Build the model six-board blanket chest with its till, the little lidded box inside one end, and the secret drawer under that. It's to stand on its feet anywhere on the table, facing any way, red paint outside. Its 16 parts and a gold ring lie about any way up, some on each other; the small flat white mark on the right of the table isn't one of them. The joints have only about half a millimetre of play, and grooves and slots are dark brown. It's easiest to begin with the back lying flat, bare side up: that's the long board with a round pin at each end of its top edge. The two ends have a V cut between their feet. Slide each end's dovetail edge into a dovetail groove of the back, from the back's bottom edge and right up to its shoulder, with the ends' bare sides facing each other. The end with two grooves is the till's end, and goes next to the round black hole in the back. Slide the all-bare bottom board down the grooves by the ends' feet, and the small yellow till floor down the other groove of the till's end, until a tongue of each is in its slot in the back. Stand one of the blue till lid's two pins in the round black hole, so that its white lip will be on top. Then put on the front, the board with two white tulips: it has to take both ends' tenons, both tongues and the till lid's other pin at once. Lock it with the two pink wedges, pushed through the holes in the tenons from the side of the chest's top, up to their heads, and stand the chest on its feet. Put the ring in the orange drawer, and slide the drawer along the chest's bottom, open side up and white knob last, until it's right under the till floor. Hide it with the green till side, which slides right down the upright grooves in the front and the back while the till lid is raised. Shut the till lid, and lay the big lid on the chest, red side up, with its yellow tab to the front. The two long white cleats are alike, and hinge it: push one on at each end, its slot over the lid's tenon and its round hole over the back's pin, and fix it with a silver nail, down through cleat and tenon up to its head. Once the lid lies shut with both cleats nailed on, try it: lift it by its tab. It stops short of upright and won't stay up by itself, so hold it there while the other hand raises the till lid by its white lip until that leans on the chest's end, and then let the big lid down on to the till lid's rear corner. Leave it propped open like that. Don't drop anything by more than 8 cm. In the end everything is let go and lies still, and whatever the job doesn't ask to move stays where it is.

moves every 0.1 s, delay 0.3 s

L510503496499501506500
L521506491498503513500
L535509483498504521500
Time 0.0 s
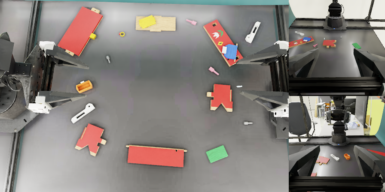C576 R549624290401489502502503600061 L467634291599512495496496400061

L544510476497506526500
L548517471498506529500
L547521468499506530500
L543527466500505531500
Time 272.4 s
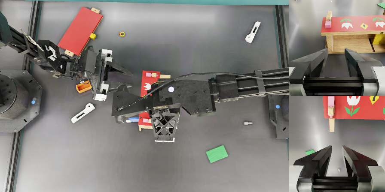C576 R516674278514599500505500600017 L490690311596526492492501400029

L505503499
L504503500
L503503500
L503503500
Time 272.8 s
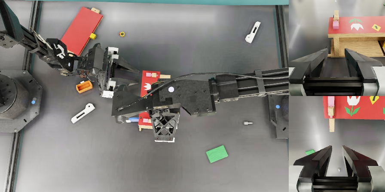C576 R516674278514599500505500600017 L494692313596525493493501400029

L502502500
L501502500
hold
hold
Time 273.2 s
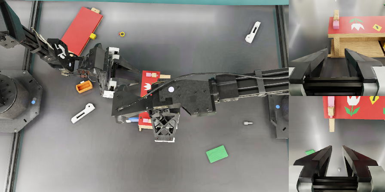C576 R516674278514599500505500600017 L494693313596526493493500400029

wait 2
L503500499
L506501499
L506502499
L507502499
L507502500
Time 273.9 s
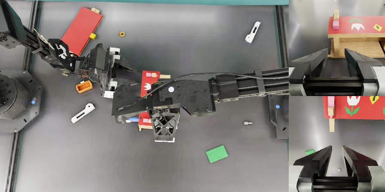C576 R516674278514599500505500600017 L495693313596526493492500400029

L507501500
L507501501
L507502501
L506502500
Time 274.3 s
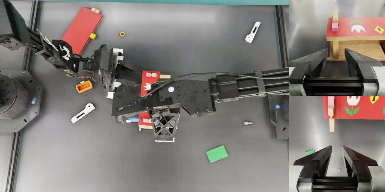C576 R516674278514599500505499600017 L498694312596526493492500400029

L507501500
L508501500
L507501500
L504500500
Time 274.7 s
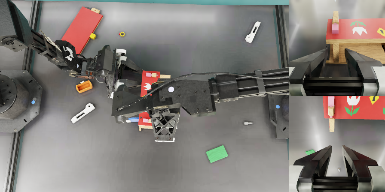C576 R516674278514599500505499600017 L500694312596526493492500400029

hold
hold
hold
L500500501500500500471
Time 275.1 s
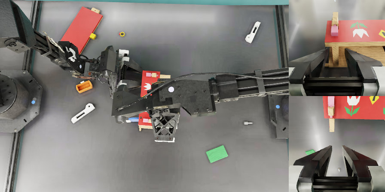C576 R516674278514599500505499600017 L502695312596526493492500400029

L500500501500500500471
L500500500500500500485
L500499501500500500491
L500499500501500500491
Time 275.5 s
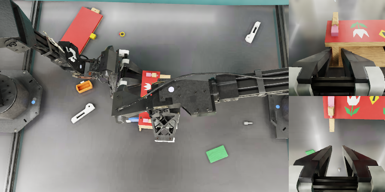C576 R516674278514599500505499600017 L502695312596526493492500400012

L500499501500500500491
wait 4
R504498513499500501500
R508495526498500502500
R518489547496500504500
R525486560495501506500
R533486566495501508500 L501489502501499499492
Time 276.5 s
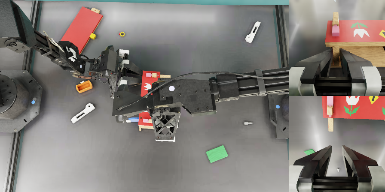C576 R517674280514599499504500600017 L502695312596526493492500400009

R539487564496501509500 L503479504
R545490559497501509500 L509468511501495495492
R550493554498501509500 L515462519501491491492
R556496549499501510500 L522448529500486485492
